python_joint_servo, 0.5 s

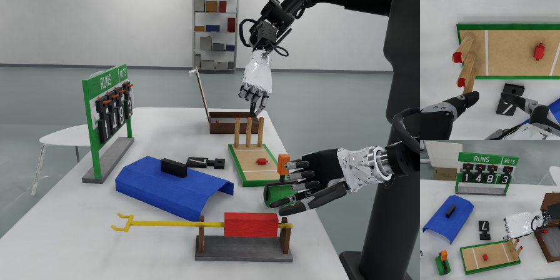R joints 94 -20 -33 71 -111 -24 30, 393 -43 130, 19 3 -98, -20 98 -1, 25, tips -1 105 196, -2 162 205, -11 117 143, -31 122 144, -48 130 145. L joints -34 70 -1 -97 -148 5 25, 355 354 83, 79 32 -52, 9 -90 -42, 69, tips 25 85 198, 27 179 208, 31 119 145, 49 121 142, 66 128 140. Camera 427 808 370, 10 -93 -36, -99 -11 1
right.servo_j([1.646, -0.355, -0.580, 1.235, -1.942, -0.420, 0.518])
right.gripper.move(0.025)
right.move_thumb(-0.001, 0.105, 0.196)
right.move_index(-0.002, 0.162, 0.205)
right.move_middle(-0.011, 0.117, 0.143)
right.move_ring(-0.031, 0.122, 0.144)
right.move_little(-0.048, 0.130, 0.145)
left.servo_j([-0.588, 1.215, -0.024, -1.701, -2.581, 0.084, 0.441])
left.gripper.move(0.069)
left.move_thumb(0.025, 0.085, 0.198)
left.move_index(0.027, 0.179, 0.208)
left.move_middle(0.031, 0.119, 0.145)
left.move_ring(0.049, 0.121, 0.142)
left.move_little(0.066, 0.128, 0.140)

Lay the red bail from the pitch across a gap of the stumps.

right.servo_j([1.521, -0.201, -0.553, 1.201, -1.983, -0.461, 0.318])
right.gripper.move(0.040)
right.move_thumb(0.000, 0.101, 0.197)
right.move_index(-0.001, 0.165, 0.205)
left.gripper.move(0.072)
